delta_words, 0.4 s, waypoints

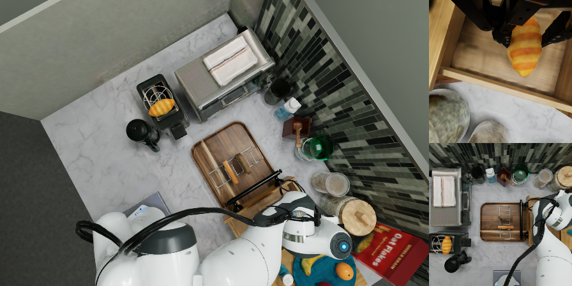R 342 932 -213, 0 100 1, -73 0 68, 49. Camera 1043, 1 100 10, 100 -1 0

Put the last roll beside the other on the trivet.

R left 35 up 80 away 24 cw 1 close 40
